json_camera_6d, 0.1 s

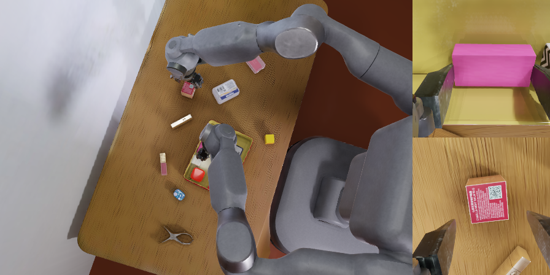R -67 -190 1402, 0 17 99, 94 33 -5, 61. L -11 33 1442, -17 8 98, -42 89 -15, 60. Camera 1448, 0 -17 -99
{"right": {"position": [-0.067, -0.190, 1.402], "rotation": [0.338, -0.928, 0.156, 0.941, 0.334, -0.054], "gripper": 0.061}, "left": {"position": [-0.011, 0.033, 1.442], "rotation": [0.891, 0.439, 0.117, -0.422, 0.895, -0.148], "gripper": 0.060}}

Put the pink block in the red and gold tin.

{"right": {"position": [-0.067, -0.190, 1.401], "rotation": [0.340, -0.927, 0.155, 0.940, 0.336, -0.053], "gripper": 0.062}, "left": {"position": [-0.011, 0.033, 1.442], "rotation": [0.890, 0.441, 0.118, -0.423, 0.894, -0.149], "gripper": 0.051}}
